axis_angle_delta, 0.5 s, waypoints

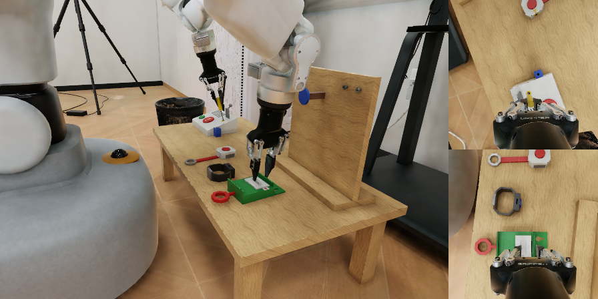R 481 -217 259, -2 18 -98, 100 7 0, 29. L 562 226 330, 24 -3 -97, -92 32 -24, 13. Camera 162 -740 559, 37 85 -36, 92 -40 0

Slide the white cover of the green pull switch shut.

right position: 0.4 -0.2 0.0; rotation: -0.44 -0.60 -0.67 0.4; gripper: 1.8
left position: 0.0 0.0 -0.1; gripper: 0.0
